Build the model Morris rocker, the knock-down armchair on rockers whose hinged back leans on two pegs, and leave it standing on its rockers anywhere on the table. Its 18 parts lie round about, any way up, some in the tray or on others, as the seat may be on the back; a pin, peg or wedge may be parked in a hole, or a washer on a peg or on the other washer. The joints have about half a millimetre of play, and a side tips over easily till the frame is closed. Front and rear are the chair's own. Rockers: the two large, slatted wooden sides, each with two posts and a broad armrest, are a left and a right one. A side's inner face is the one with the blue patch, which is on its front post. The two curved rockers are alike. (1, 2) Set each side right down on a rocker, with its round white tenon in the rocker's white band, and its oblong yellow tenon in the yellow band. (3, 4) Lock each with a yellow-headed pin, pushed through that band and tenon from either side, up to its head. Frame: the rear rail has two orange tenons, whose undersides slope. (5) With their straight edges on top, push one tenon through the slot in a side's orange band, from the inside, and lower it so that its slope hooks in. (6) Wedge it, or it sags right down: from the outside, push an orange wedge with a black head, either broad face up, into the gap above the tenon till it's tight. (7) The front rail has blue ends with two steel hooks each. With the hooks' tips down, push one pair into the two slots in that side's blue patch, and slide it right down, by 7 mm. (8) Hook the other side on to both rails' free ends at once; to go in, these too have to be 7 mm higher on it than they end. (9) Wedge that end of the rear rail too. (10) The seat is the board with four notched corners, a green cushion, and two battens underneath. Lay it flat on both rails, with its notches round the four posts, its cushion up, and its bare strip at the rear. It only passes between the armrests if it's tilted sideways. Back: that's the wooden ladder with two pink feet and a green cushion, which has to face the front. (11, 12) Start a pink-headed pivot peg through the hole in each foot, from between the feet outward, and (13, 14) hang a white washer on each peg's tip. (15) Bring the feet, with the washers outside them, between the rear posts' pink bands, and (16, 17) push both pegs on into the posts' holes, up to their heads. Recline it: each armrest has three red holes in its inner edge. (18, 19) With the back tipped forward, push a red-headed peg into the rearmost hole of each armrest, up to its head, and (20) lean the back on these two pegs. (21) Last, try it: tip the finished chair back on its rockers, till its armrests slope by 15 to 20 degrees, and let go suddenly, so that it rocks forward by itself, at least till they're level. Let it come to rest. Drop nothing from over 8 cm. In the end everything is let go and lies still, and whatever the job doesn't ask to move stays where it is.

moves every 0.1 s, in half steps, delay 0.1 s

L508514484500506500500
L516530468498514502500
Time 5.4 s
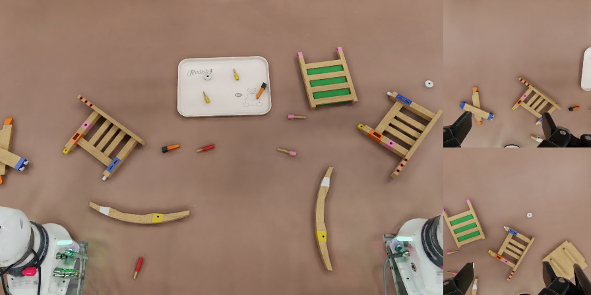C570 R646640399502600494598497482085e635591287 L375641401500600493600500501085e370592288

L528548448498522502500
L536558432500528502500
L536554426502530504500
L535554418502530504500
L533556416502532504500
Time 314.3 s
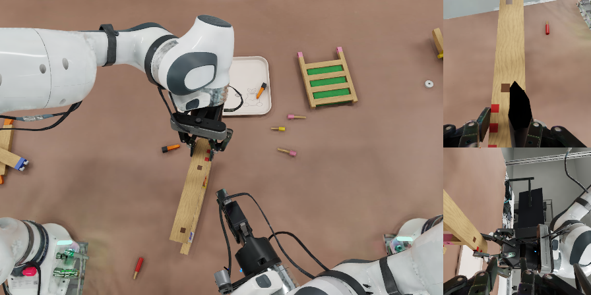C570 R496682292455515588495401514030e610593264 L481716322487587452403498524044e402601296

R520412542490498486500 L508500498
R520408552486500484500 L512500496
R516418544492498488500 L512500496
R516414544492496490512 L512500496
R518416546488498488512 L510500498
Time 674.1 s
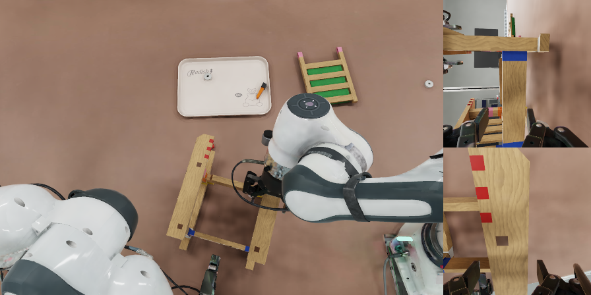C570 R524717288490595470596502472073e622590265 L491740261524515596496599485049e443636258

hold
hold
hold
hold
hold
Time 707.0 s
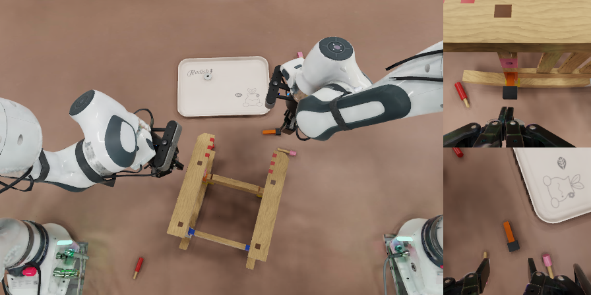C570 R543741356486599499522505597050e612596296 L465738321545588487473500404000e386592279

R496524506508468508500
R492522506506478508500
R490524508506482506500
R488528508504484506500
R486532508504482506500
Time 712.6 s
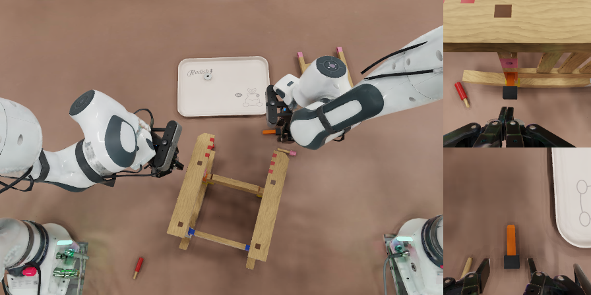C570 R541758356481598497500503600050e606605310 L465738321545588487473500404000e386592279

R496502506506498500500
R496502506506498500500
R498502504
hold
hold
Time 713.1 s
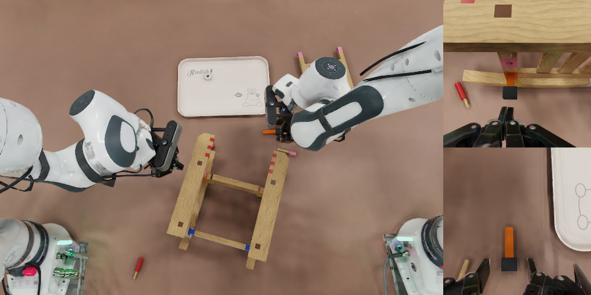C570 R540759357481598499498500600050e606605310 L465738321545588487473500404000e386592279

hold
hold
hold
hold
hold
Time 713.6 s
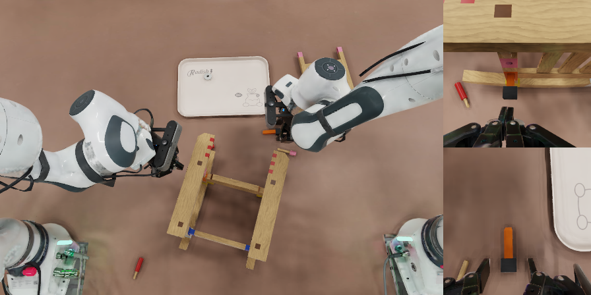C570 R540759357481598499499500600050e606606310 L465738321545588487473500404000e386592279

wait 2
R502498498500500500460
R502498498500500500460
R502498498500500500460
R502498498500500500465
R502498498500500500479
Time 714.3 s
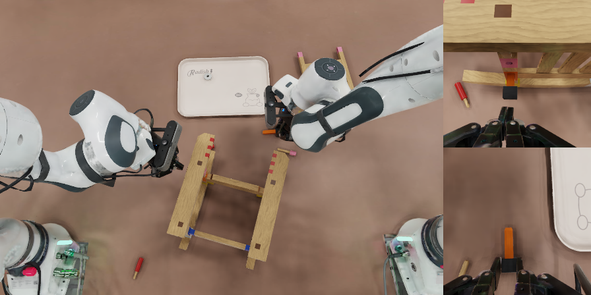C570 R540759357481598500499500600020e606606310 L465738321545588487473500404000e386592279

R502498498500500500480
R502498498500500500480
R502498498500500500480
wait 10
R502494498
R502490500
R500478500
R498466502
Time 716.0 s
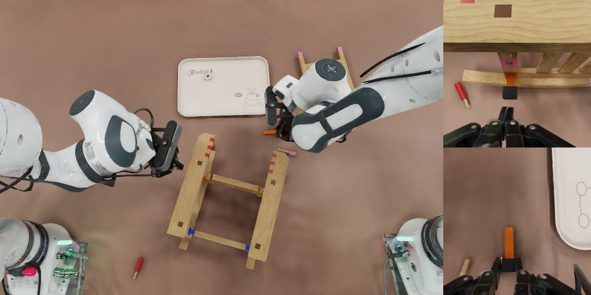C570 R541759356481598500499500600020e607605309 L465738321545588487473500404000e386592279

R498444502
R498428498
R502400492
R504380488
R508358482498506500490
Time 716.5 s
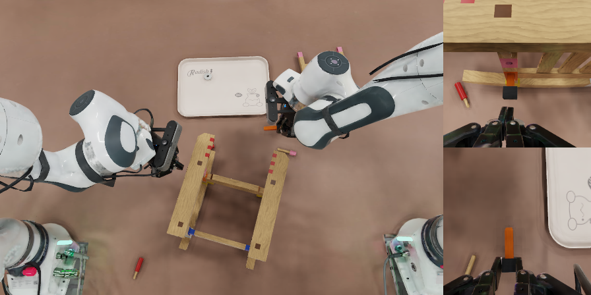C570 R540748357482598501498499600020e611599301 L465738321545588487473500404000e386592279

R510344478
R512338474
R512336472
R510340466498506502490
R506344460498506504490
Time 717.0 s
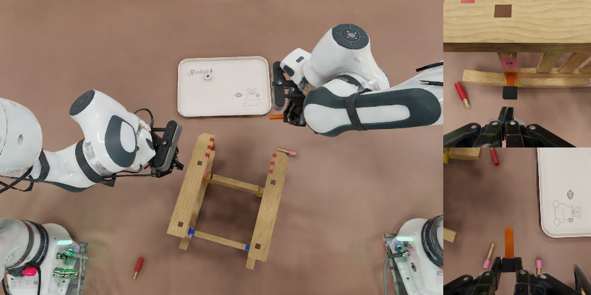C570 R543720353483599501500499600020e620591279 L465738321545588487473500404000e386592279

R504352446498508504490
R502360432498510504490
R505388418498512504490
R505414406498512506490
R505440412498510506490
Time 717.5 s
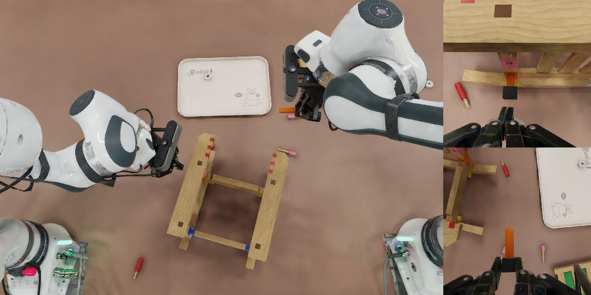C570 R546697343484599503506498600020e630590258 L465738321545588487473500404000e386592279

R509468408498510506490
R513486406496510506490
R515496404496510506490
R515508402498512508490
R515514402498512508490
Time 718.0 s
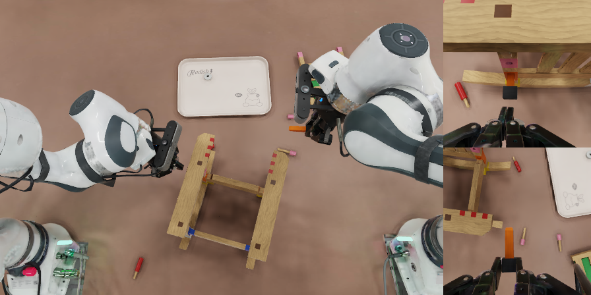C570 R550697328484599503514499599020e638594242 L465738321545588487473500404000e386592279

R513518404500512508490
R511528410502512508490
R507534418502510510490
R504540424502510512490
R498550432502508512490
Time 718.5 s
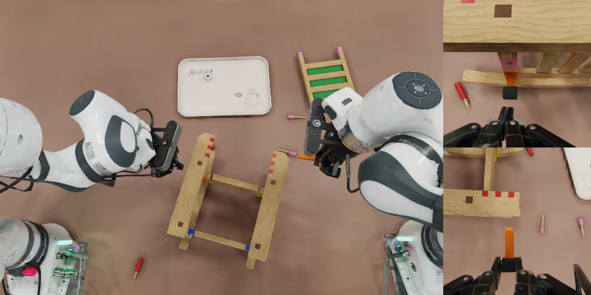C570 R556706312484599504522500598020e646599232 L465738321545588487473500404000e386592279

R494556438502508510490
R488558442502506510490
R474562448500504508490
R460566452500502508490e466474536
R450568454498502508490e442460556
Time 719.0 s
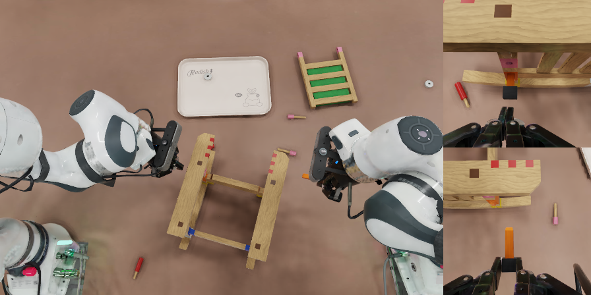C570 R559719304482598508527497596020e649600231 L465738321545588487473500404000e386592279

R438574456494500506490
R432574458492500504490
R430570458488500504490
R434554460486500504490
R432542462486500506490
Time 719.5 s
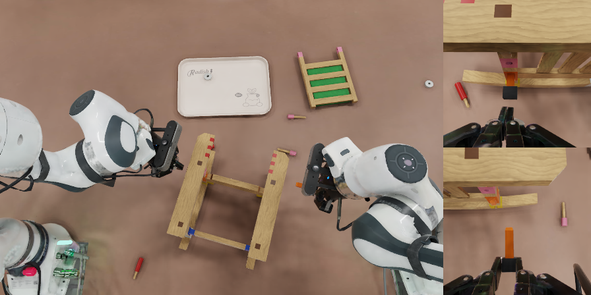C570 R556732302482598511528494596020e640595239 L465738321545588487473500404000e386592279

R430532466488500506490
R432524470490500506490
R436518474490500506490
R438514480490500506490
R440512486490500506490
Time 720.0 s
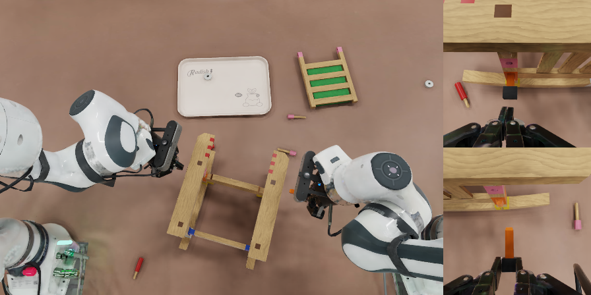C570 R553737300481598510528496596020e631592248 L465738321545588487473500404000e386592279

R440512486490500506490e444494542
R442512486490500504490e444496540
R440512488490498504490
R442508488490498506490
R442506486490498506490
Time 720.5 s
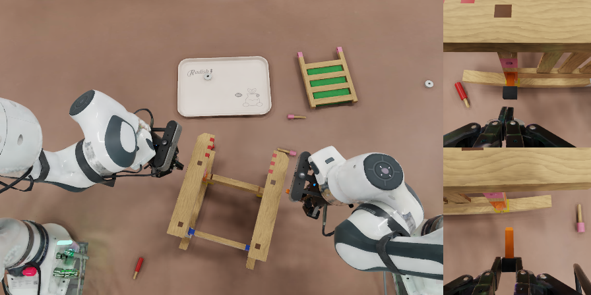C570 R551739300482598510530496595020e627591251 L465738321545588487473500404000e386592279

R446504484492496506490
R450504484492496506490
R452502484492496506490
R454500486492496506490
R454500486492496506490
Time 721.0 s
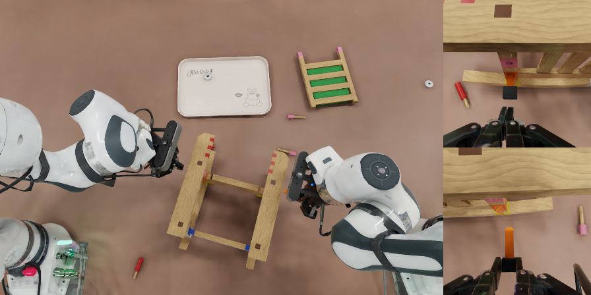C570 R550739300482598510530496595020e624591253 L465738321545588487473500404000e386592279

R454498486492496506490
R458500486492496504490
R470502490494496504490
R484504494
R496504496
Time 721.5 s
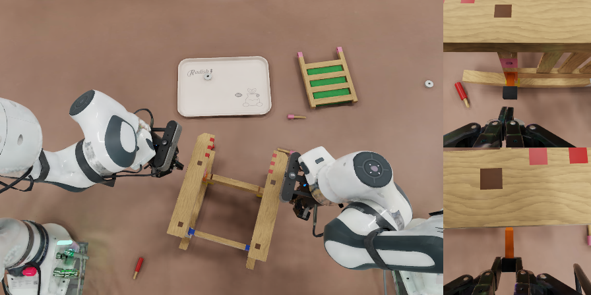C570 R544739298479598506528500596020e622591256 L465738321545588487473500404000e386592279

hold
R506498500
R504496502
R504496502
R504496502
R506496502
R506496502
R506496502
R506496502
R506496502
R506496502
R506496502
R506496500
